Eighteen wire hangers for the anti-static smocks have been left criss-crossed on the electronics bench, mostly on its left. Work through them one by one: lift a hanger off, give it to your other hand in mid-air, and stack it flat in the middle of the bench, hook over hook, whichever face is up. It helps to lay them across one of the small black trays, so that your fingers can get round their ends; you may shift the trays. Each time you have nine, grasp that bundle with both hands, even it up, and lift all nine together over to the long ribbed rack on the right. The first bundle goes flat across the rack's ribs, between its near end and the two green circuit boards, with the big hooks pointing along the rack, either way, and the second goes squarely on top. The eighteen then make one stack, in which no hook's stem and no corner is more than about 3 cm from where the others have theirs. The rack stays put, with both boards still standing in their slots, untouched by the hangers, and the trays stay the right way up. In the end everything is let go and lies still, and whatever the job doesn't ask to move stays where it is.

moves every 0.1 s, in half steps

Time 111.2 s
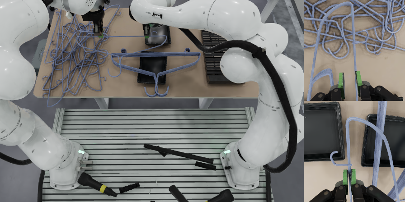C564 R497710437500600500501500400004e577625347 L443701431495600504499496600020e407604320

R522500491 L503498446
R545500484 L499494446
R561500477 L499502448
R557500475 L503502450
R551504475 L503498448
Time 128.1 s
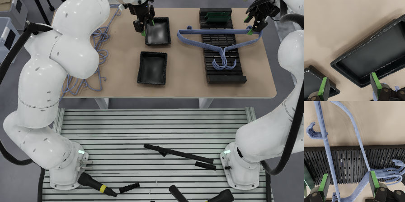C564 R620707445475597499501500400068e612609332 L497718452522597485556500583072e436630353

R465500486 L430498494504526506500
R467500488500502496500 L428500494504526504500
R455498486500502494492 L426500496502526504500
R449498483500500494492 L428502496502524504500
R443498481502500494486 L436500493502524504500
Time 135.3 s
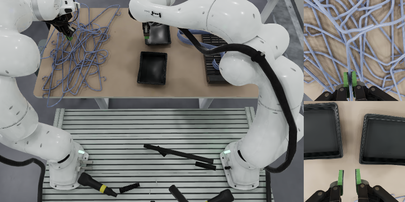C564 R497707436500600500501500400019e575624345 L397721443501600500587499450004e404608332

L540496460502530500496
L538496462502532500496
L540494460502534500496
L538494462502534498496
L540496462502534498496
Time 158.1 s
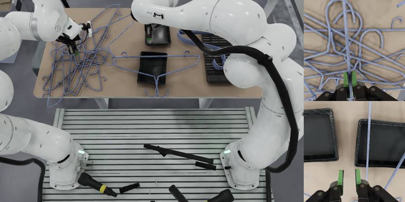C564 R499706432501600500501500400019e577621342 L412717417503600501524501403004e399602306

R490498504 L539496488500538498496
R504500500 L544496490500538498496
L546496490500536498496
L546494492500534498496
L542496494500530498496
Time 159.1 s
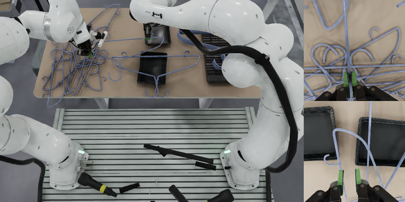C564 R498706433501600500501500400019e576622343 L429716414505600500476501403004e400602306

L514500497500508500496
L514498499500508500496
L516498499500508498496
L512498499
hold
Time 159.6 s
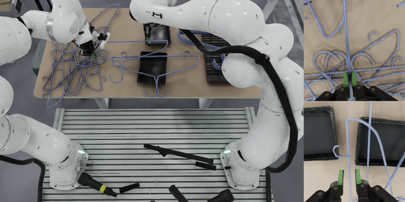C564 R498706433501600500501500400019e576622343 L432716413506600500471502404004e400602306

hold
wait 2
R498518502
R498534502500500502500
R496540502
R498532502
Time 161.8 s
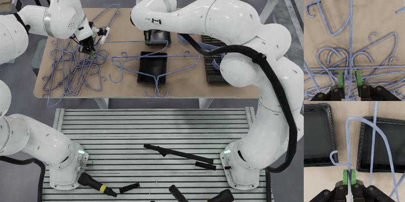C564 R498715433501600500501500400004e575623343 L432709414506600500480501402020e399602304

L488472493498466502500
R522500493 L486496493500464504500
R543500484 L484494491500464504500
R559500479 L479496487500464502500
R557500479 L479500487500464502500
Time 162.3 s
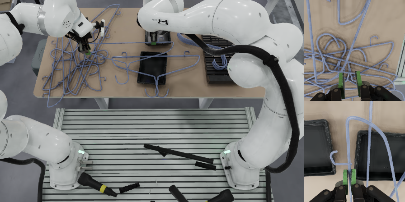C564 R506715431501600500501500400004e580619340 L428707412505600501514500401020e398602300

R551504479 L481506489500462502500
R553504479 L484506491500462504500
R553502479498500502496 L482508491500464502500
R555502481 L484508491500464502500
R553504481 L486512491500464502500
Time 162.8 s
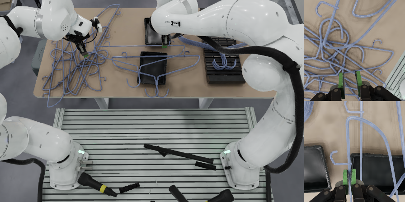C564 R520716426500600499500499400004e587613334 L424709410503600501547499412020e398602298

R553506479 L486512491500464502500
R551510477 L486512493502464502500
R553512481 L484512491500464502500
R551518481 L486512491500464502500
R545516484 L488510493500466502500
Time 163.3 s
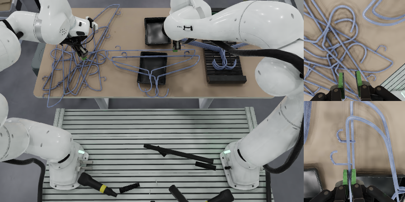C564 R533719422500600499500499400004e592609328 L420712408502600501574499433020e399602297

R527512489 L492506496500480502500
R510504494 L490508493500478502500
L486510493500466502500
L484514491500462502500
L486512493500464502500
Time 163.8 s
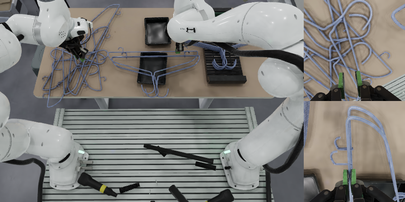C564 R535720421500600499500499400004e593608327 L417714407501600501590500456020e400602296

L488510491500466502500
L490510493500470500500
L492508494500478500500
L492508494500480500500
L492508494500478502500
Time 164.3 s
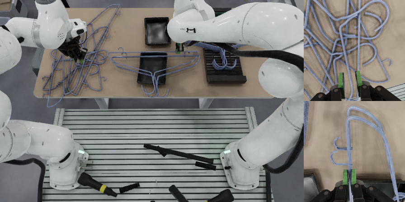C564 R535720421500600499500499400004e593608326 L415717405500600500598500479020e401602296

L490510493500476502500
L492506496500486500500
L496502498
hold
hold
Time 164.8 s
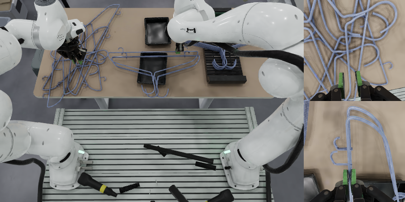C564 R535720421500600499501499400004e594608326 L414718404501600500599499488020e401602296

hold
R512510499498500502496 L498522500
R522522497 L498546500
R522526497 L500560500
R510522497500498500496 L500554502
R502514498 L500538502
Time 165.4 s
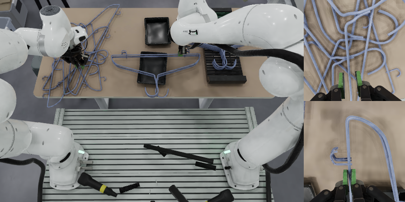C564 R539725420499600498501498400004e594608327 L414728404501600500599499487020e402602302

R500514502 L498532502
R500510504 L498524502
R498504502 L498518502
R500500502500500500516 L500508500
R500500502500500500516
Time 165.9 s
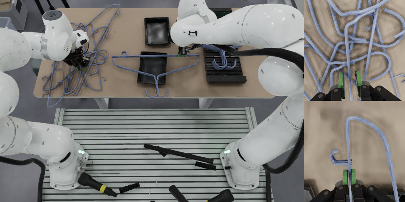C564 R539726420499600498501498400008e594608327 L413733404501600500599499488020e402602305

R500502500500500500515 L500502500500500502480
R500502500500500500507 L500502500500500502480
R500482500 L500502500500500502483
R500462502 L498502502500500500493
R484444503 L498502502
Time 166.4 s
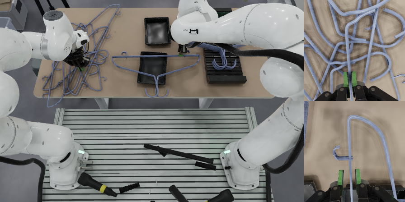C564 R539721420499600498502498400019e594608326 L413733404500600500599500487004e402602305

R470444506
R454464510 L500480500
R453478512 L500460500
R451488515500500498500 L498438494500512500496
R451486515 L495432484500522500496
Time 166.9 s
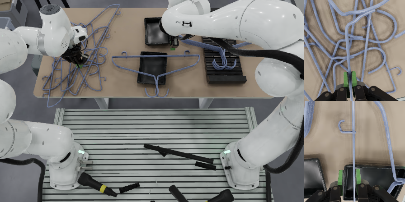C564 R527713423498600498502498400019e591609328 L413725404500600500598500482004e402602300

R451486515 L503452480500530500496
R451488517502502498500 L511470479500536500496
R451488517 L519490483500536498496
R451486515 L517492483502536498496
R451486515 L517492485502536498496
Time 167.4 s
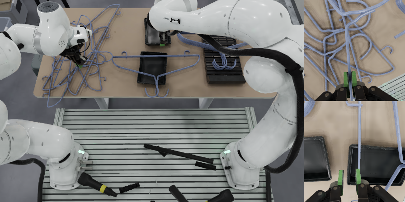C564 R514709426499600500502500400019e586613333 L416719400500600500587500451004e399602292

R451488517 L519494485502536500496
R449488515 L518494491500536500496
R451486515500500496500 L518494493500536500496
R451486515 L518494495500536498496
R449486517 L518494497500536498496
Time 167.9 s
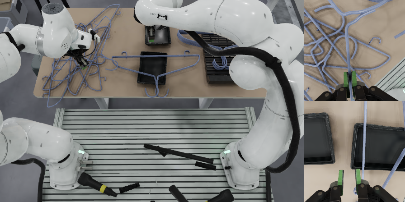C564 R501706430500600500502500400019e579618339 L422718398500600500565500424004e397603291

R471492512 L518494499500536498496
R494498504 L520492503502536500496
R506502500 L520492505500536500496
L522494507500536500496
L523496511500536498496
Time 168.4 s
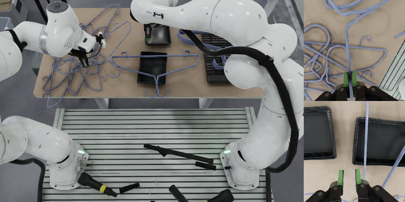C564 R499705431500600499502499400019e577621341 L427717399501600501536500407004e396602292

L525496511500536498496
L525494513500536498496
L529494515500536498496
L533494516500536498496
L533496518500536498496
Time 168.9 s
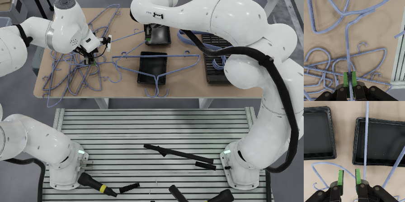C564 R499705431500600499502499400019e577621341 L434716402502600500503500400004e397602297

L533496518500534498496
L529496517500530498496
L523496513500522500496
L519496511500516500496
L516496507498512500496
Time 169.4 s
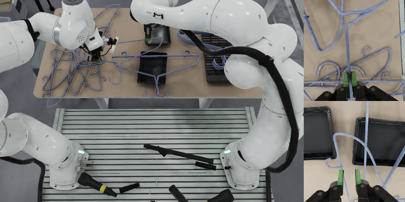C564 R499705431500600499502499400019e577621341 L440716406502600500481500402004e399602302

L514496507498510498496
L514496505500510498496
L514496505500512498496
L516498505500512500496
L510498505500506500496
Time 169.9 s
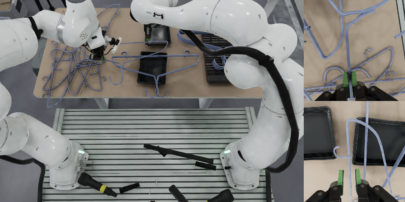C564 R499705431500600499502499400019e577620341 L444715407502600500471500404004e400602304

L504498502
hold
L500496500
L502496500
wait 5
R500516500
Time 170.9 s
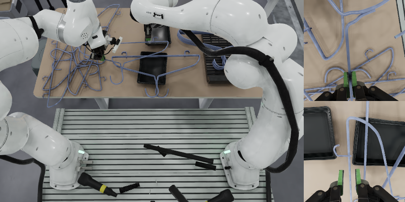C564 R499706431500600499502499400019e577621341 L444715407502600500471500404004e400602305

R498534500
R498542502
R498534502
R498520502
R498516500
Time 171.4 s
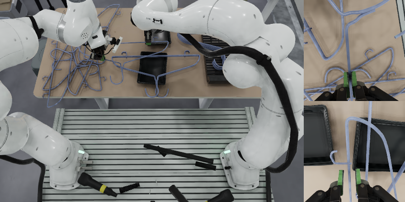C564 R499713431500600499502499400019e576621342 L444715407502600500471500404004e400602305

R498510502
R500504502
hold
hold
R500500500500502500480
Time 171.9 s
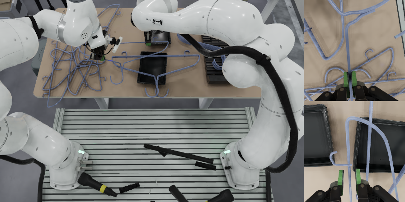C564 R499714431500600499501499400018e576622342 L444715407502600500471500404004e400602305

R500500500500502500480
R500500500500500500482
R500500500500500500492
L500500500500500500516
L500500500500500500516
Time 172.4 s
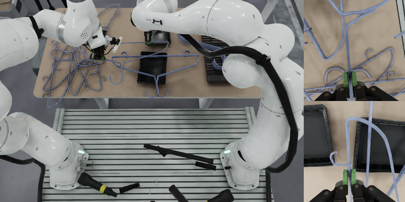C564 R499714431500600500501500400004e576622342 L444715407502600500471500404009e400602305

L494470508500492500515
L491442514500484500506
L491444514500488500500
L485476527498482502500
L480502545500472502500
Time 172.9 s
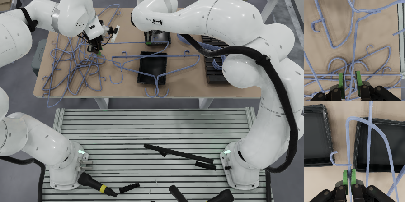C564 R499714431500600499501499400004e576621341 L441706412502600500486500401020e400602304

R520502495 L475502561500468502500
R541502488 L479500557500468500500
R557502485 L479506553498468500500
R555500483 L479508555498468502500
R551504485 L479514555500468502500
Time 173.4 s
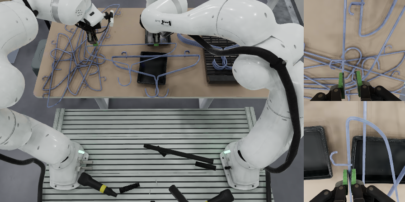C564 R510714428501600499500499400004e582616337 L435707426502600500516500401020e404603315

R549504485 L481518555500468502500
R551502485500498502496 L477522553500468500500
R551502483 L479520555500468500500
R551504483 L481520555500468500500
R551508485498500502496 L481520553500470502500
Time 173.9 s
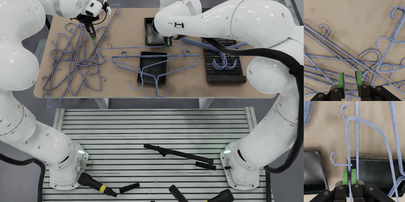C564 R523715424500600499501499400004e588611331 L430711440501600501545500411020e408606326

R549510485 L479522555498470502500
R549512487 L479520555498468500500
R547516486 L479520553498468500500
R547520486 L479520553500468500500
R530512492 L488512531500482500500
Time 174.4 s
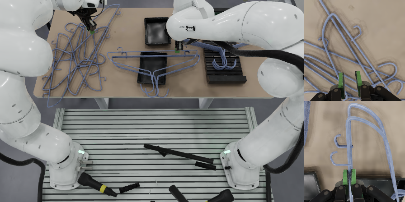C564 R535719421499600498500498400004e593608327 L424716452500600500568500427020e411611338

R508502498 L489512529500484500500
R494496500 L489510529500480500500
L484514537498482502500
L491512520498490500500
L495506514500492500500
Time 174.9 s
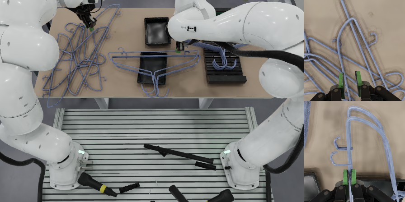C564 R536719421499600498501498400004e594608326 L422718458500600500577500437020e413615344

L493506514500490500500
L493510518500492500500
L495510518500494500500
L495508514500492500500
L493506514500492500500
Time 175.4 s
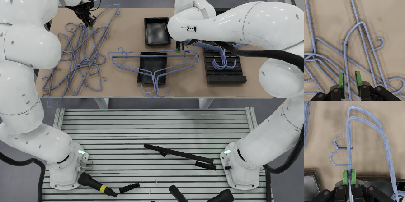C564 R535719421499600498501498400004e594608326 L420719462500600500582500443020e413616347

L493510514498494500500
L497508510
L498504506
hold
hold
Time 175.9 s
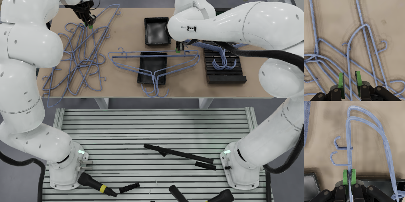C564 R535719421499600498501498400004e594608326 L420720463500600500583500444020e414618349

hold
hold
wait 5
R512512497 L500522500
R522522495500498502496 L500544500
R522528497 L500558500
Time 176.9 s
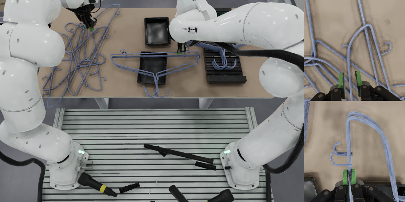C564 R538722421499600498502498400004e594608326 L419726464500600499583500444020e414619350

R512522497 L500552500
R502514496 L500534500
R500514498 L500528500
R498508500 L500520500
R500504500 L500516498
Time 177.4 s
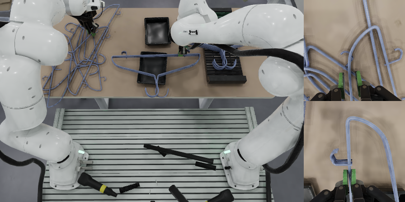C564 R539725420499600498502498400004e594608327 L419734464500600499583500444020e415621353

R500500498500500500516 L500508498
R500502498500500500516
R500502498500500500515 L500500500502498500480
R500502500500500500507 L500500500502498500480
R500482500 L500500498500500500483
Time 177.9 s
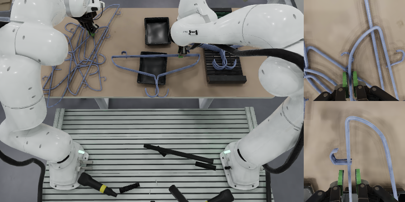C564 R539725420499600498502498400019e594608327 L419735464500600500583500445006e415621353

R500462500 L500498498500500500493
R486444503
R472442505
R456462510 L500480500
R453478512 L500458500
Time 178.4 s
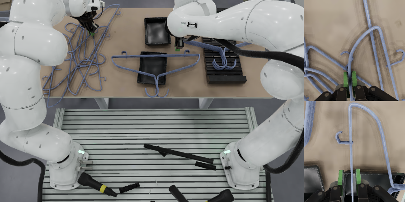C564 R533713422498600498502498400019e594608325 L420733464500600500583500445004e415621352

R453488514 L490436501498492500496
R453486514 L480430501498482500496
R470490508 L482456503500486502496
R468490510502502498500 L488474499500480502496
R461490512 L488486497500466500496
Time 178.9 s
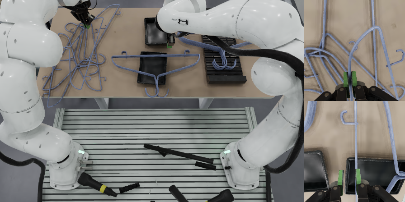C564 R523711425498600499502499400019e589610330 L416721464500600500591500460005e413617348

R445484515 L486484493500462500496
R449488515 L489486487500462500496
R453486518 L493494482498462500496
R451484515 L493496480500462500496
R449484513500500496500 L491496476500462500496
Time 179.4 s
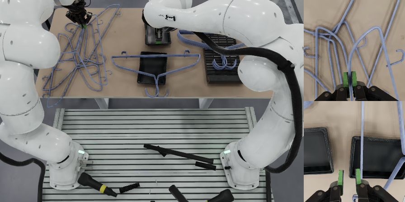C564 R509707428499600499502499400019e583615336 L413718460500600500600500495005e412615345

R451486515 L494496470500462500496
R451486517 L496496468500462502496
R451484517 L496496466502462502496
R472490509 L500496462502462502496
R490496503 L500496460500460500496
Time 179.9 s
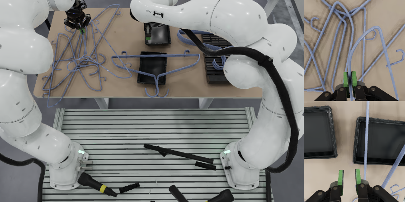C564 R499704431500600499502499400019e577621341 L413717451500600500595500531005e411611338

R504500500 L502496456500462500496
L506494454500462502496
L509496449502462502496
L511496449502462502496
L513496447502462500496
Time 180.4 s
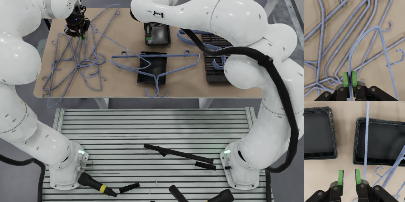C564 R499704431500600499502499400019e577621341 L415716438500600500578500562005e407606327

L515496445500462500496
L519496445500464500496
L523496447500464502496
L527496449502466502496
L527496449502466502496
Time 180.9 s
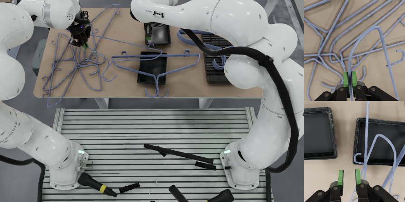C564 R499704431500600499502499400019e577620341 L421715424500600500553500585005e402603316

L526498453502470500496
L522498461500476500496
L519496471500482500496
L509498486500490502496
L509498488500492502496
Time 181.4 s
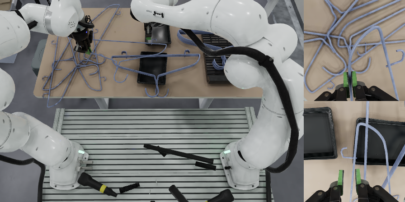C564 R499704431500600499501499400019e577620341 L426715416500600500538500593005e399602309

L509498488500492500496
L513498485500492500496
L509498488502492500496
L509498490500492500496
L509498490500494500496
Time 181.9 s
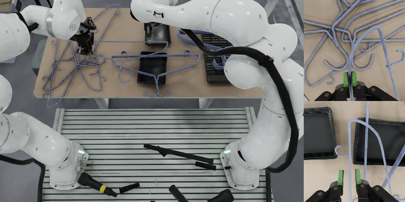C564 R499704431500600499501499400019e577620341 L429714413500600500531500595005e399602307

L507498490500494500496
L508498492
L504498498
hold
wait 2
R500520500
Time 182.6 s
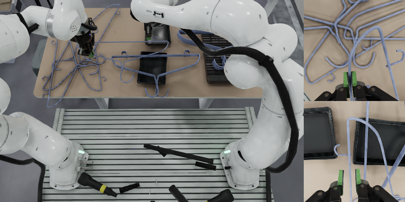C564 R499704431500600499501499400019e577621341 L430714412500600500529500596005e398602306

R500538498
R500544500
R498536502
R500522502
R500520502
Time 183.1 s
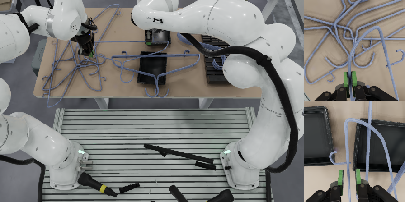C564 R499713431500600499501499400019e576621342 L430714412500600500529500596005e398602306

R500510502
R498504502
hold
hold
R498500500502500500480
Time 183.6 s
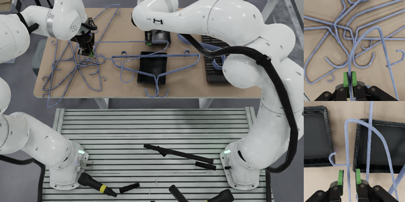C564 R499714431500600499501499400018e576621342 L430714412500600500529500596005e398602306

R498500500502500500480
R500502500500500500482
R502500500500500500491
L500500500500500500516
L498500500500500500516
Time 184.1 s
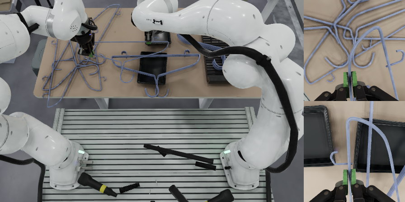C564 R499714431500600500501500400004e576621342 L430714412500600500529500596010e398602306

L494470494500510500515
L492442490500520500506
L491444488500514500500
L483474479500520500500
L475500471500534500500
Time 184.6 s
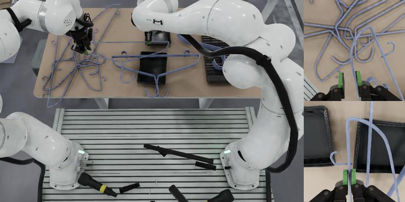C564 R499714431500600500502500400004e577621341 L427706410499600500545500589021e395602300

R522502495 L468498464500540500500
R542502490 L466496462500538500500
R555502485 L468504462498538500500
R551500483 L468508464500540498500
R549504483 L468512464500540498500
